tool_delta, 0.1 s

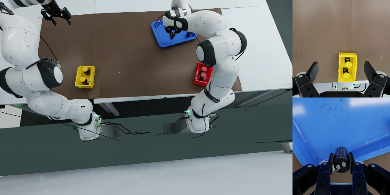R 200 1051 852, 0 100 -1, 100 0 -8, 31. L -513 797 726, 4 100 -4, 100 -4 2, 87. Camera 1138, 0 95 30, 100 0 0

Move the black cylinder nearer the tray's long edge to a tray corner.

R494473505500501519469
